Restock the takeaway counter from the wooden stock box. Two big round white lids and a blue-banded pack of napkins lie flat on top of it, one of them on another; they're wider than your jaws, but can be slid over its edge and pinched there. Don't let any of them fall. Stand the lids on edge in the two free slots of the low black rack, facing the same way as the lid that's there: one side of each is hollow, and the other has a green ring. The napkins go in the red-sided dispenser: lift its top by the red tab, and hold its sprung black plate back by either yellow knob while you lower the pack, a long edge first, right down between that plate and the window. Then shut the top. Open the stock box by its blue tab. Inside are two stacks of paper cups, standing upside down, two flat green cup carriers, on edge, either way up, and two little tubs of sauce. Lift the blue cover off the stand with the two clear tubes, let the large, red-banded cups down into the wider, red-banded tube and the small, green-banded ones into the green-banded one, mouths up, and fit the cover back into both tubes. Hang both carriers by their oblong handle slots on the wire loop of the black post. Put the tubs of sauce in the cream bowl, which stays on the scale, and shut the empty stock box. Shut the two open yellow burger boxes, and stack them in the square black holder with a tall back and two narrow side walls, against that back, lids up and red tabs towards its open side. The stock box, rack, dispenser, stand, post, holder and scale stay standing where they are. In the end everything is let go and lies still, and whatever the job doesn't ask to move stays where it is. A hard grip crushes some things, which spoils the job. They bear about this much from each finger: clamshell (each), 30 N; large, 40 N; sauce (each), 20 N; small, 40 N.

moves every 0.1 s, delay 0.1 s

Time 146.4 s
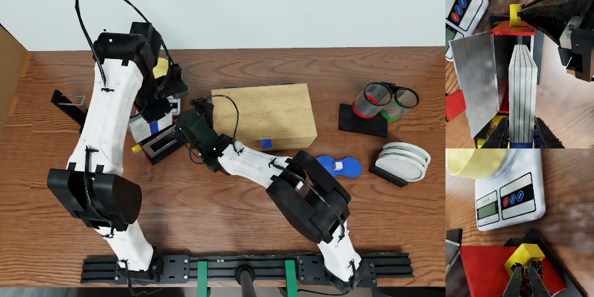C570 R464681339450557566576565501000 L454652328492600504559508420014

R499505501
R499506500
R499506499
R499506499
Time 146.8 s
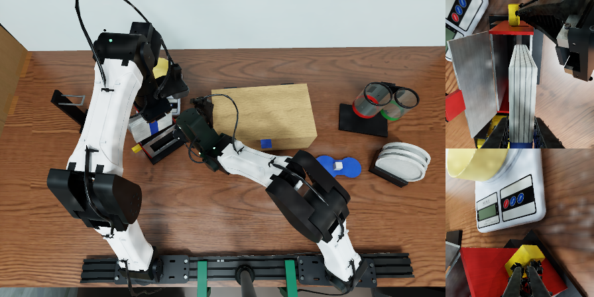C570 R464681340450556566576565501000 L454652328492600504559508420014

R499506499
R499506499
R499506498
R499506498
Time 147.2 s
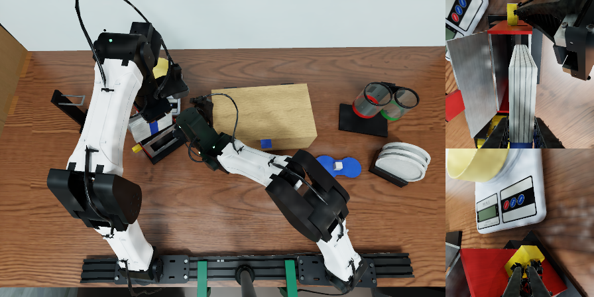C570 R464681341450556566576565502000 L454652328492600504559508420014

R500505498
R500505498
R500505498
R500505498
R500505498 L502500500
R500505498 L503501500499499500490
R500505498 L504503500499498500490
R500505498 L504505501499497500490
R500505498 L504507502
R500505498 L504509501
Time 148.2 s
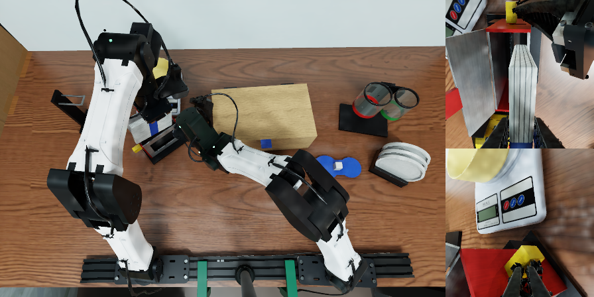C570 R464681341450556566576565502000 L454652328492600503560507420014

R500505498 L504510498
R500505498 L505509498
R500505498 L506508497
R500505498 L507508496
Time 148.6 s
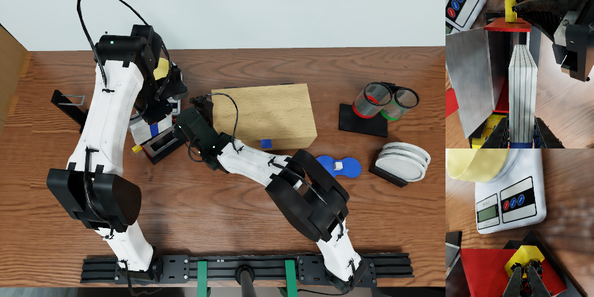C570 R464681341450556566576565502000 L454653327492600503562507422014

R500505498 L507510497
R500505498 L506511498498500499490
R500505498 L505513499497500499490
R500505498 L505515500496500499490
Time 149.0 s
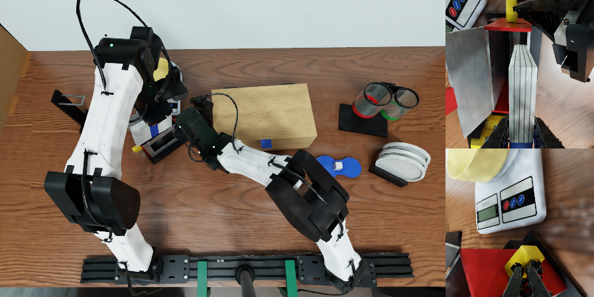C570 R464681341450557566576565502000 L453654327492600504562508422014

R500505498 L505514501496501498490
R500505498 L505514501496501498490
R500505498 L505514501496501498490
R500505498 L506514501496501498490
R500505498 L506514501496501498490
R500505498 L506513501496501498490
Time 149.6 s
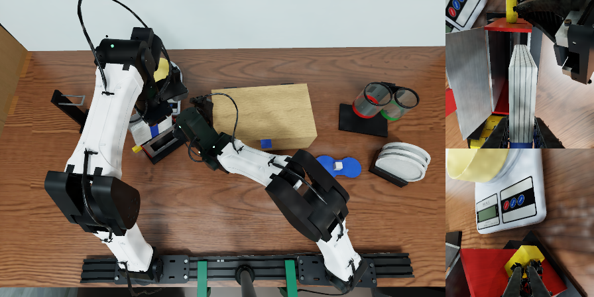C570 R464681341450557566576565502000 L453654327492600504562508422014

R500505498 L505512500496500499490
R500505498 L504510499497500499490
R500505498 L504506498
R500505498 L504502499
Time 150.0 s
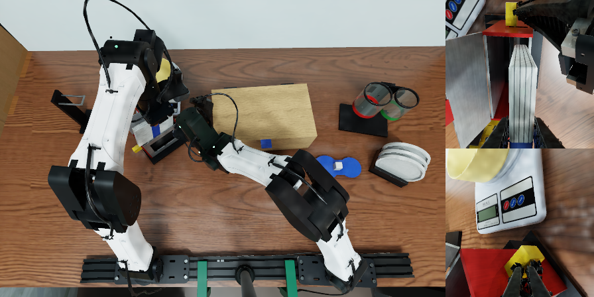C570 R464681341450557566576565502000 L454657328492600503562507422014

R500505498 L504501499
R500505498 L504501499
R500505498 L503501499
R500505498 L503501499
R500505498 L503501499
R500505498 L503501499
R500505498 L503501499
R500505498 L503501499
R500505498 L503501499
R500505498 L503500499
R500505498 L503500499
R500505498 L503500499
R500505498 L502500499
R500505498 L502500499
R500505498 L502500499
R500505498 L503500500499500498490
R500505498 L503500501
R500505498 L504500504499500497490
R500505498 L505499506499501496490
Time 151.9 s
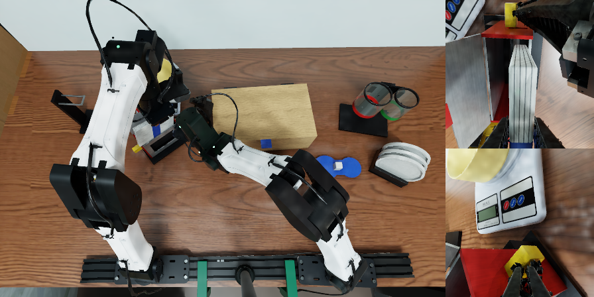C570 R464681341450557566576565502000 L454658329492600502562507422014

R500505498 L505498507499501496490
R500505498 L505497508500501495490
R500505498 L504497508502501493490
R500505498 L502497506504501492490
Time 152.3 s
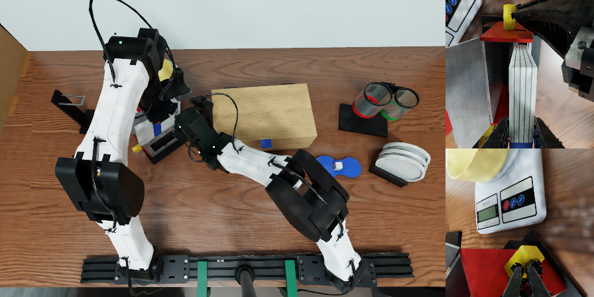C570 R464681341450557566576565502000 L454658329492600499562504422014

R500505498 L499498504505501490490
R500505498 L497500502506501488490
R500505498 L496502500506501488490
R500505498 L495505500504502489490
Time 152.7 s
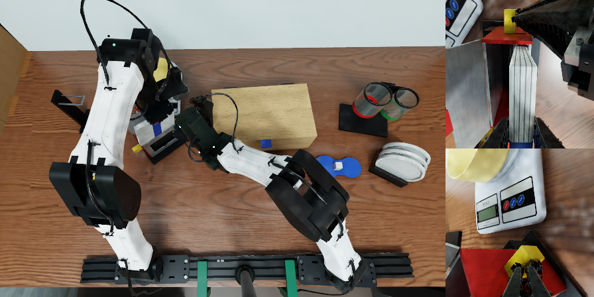C570 R464681341450557566576565502000 L454658329498600503562503422014

R500505498 L495509499502502491490
R500505498 L494512499501502493490
R500505498 L493515498500501496490
R500505498 L491517496
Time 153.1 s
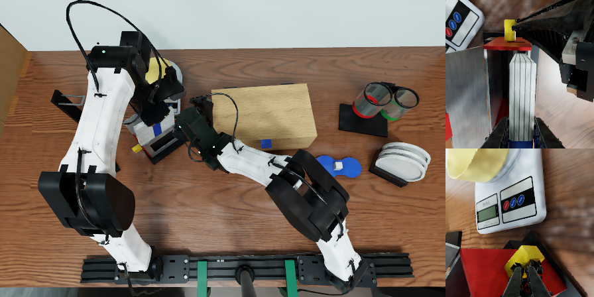C570 R464681341450557566576565502000 L454658330506600508562503421014

R500505498 L490519496
R500505498 L488521496
R500505498 L487522495
R500505498 L486522495497501501490
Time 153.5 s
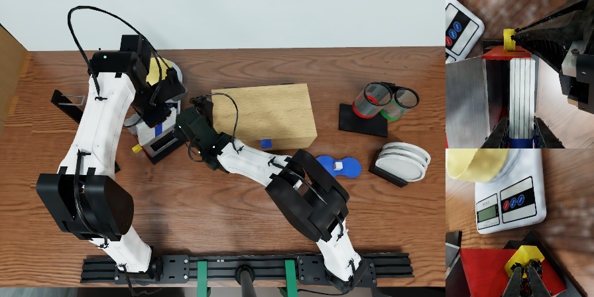C570 R464681341450557566576565502000 L456660331509599511562503421014

R500505498 L485521494496501502490
R500505498 L484522493495501502490
R500505498 L483524493495500503490
R500505498 L483526492495500504490
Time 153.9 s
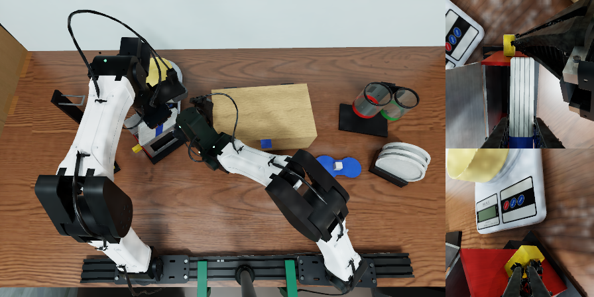C570 R464681341450557566576565502000 L456661331512598513561503421014

R500505498 L483527492494500504490
R500505498 L482529492493500504490
R500505498 L483528493492501505490
R500505497 L482528492492500505490
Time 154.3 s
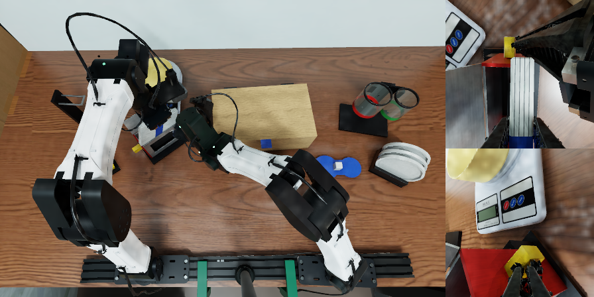C570 R464681341450557566576565502000 L456661331513598515562504421014

R500505498 L482528492492500505490
R500505498 L482528492492500505490
R500505498 L482528492492500505490
R500505498 L482528492492500505490
R500505497 L482528492492500506490
R500505498 L482528492492500506490
R500505498 L482528492492500506490
R500505498 L482528492492500506490
R500505498 L482528492492500506490
R500505498 L481528492492500506490
R500505497 L481528492492500506490
R500505498 L500500500500500500490
R500505498
R500505498 L498502499
R500505498 L497502499
R500505498 L497502499
R500505497 L497502499
R500505498 L497502499
R500505498 L497502499
R500505498 L497502499
R500505498 L498501500
R500505497 L498500500499500499490
R500505498 L499498502499500498490
R500505498 L499496503499500496490
R500505498 L499494503500500495490
R500505498 L499492503502500494490
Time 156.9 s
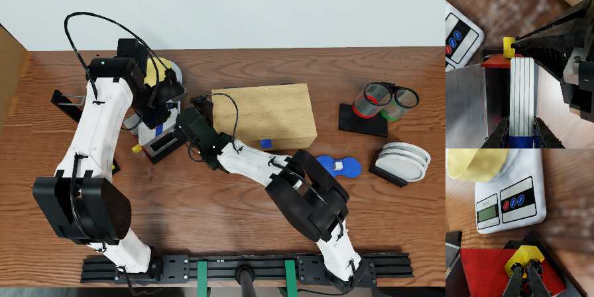C570 R464681341450557566576565502000 L456661331514598514562502421014

R500505498 L499490502504500493490
R500505497 L499489502505500492490
R500505498 L499488501506500491490
R500505498 L499487500508500491490
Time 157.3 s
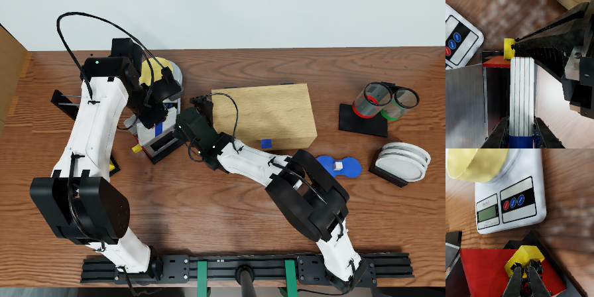C570 R464681341450557566576565502000 L456660331519597515562500422014

R500505498 L500488499508501491490
R500505498 L501489499507501492490
R500505498 L502491500505501494490
R500505498 L503492500504501495490
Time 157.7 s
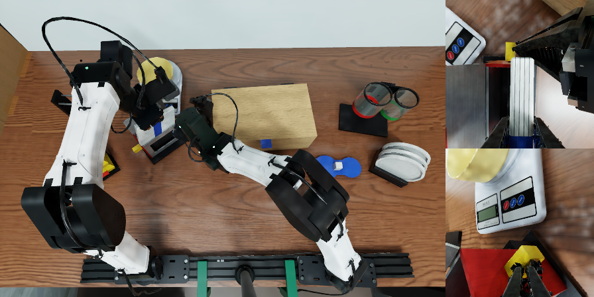C570 R464681341450557566576565502000 L455659331525595519562499422014

R500505498 L502494499505501495490
R500505498 L501494499506501494490
R500505497 L499496497506501492490
R500505498 L498498497506501492490
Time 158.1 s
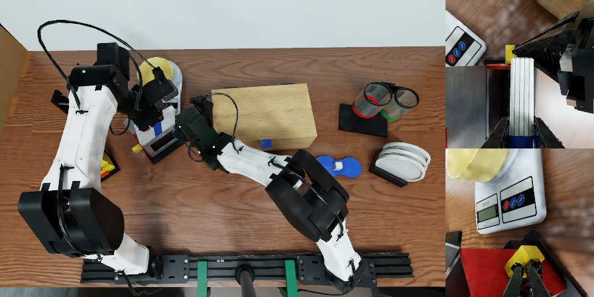C570 R464681341450557566576565502000 L455658331528593522562500422014

R500505498 L498499497505501493490
R500505498 L498501497504501494490
R500505498 L497500498503501497490
R500505497 L497496498503500499490
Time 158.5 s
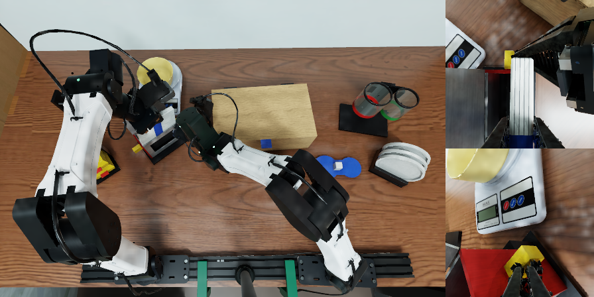C570 R464681341450557566576565502000 L455659331535590526562499421014

R500505497 L498495499
R500505497 L498495499
R500505497 L498495499
R500505497 L498495499
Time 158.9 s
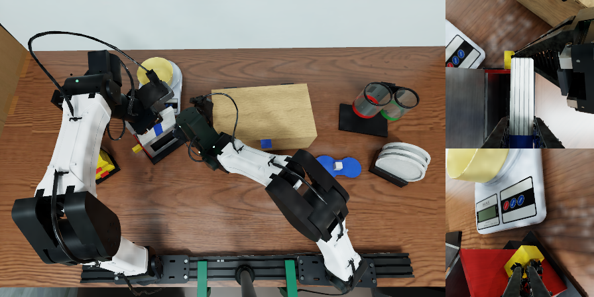C570 R464681341450557566576565502000 L455659331536590526562498421014

R500505497 L498495499
R500505497 L498495499
R500505498 L498495499
R500505497 L498495500
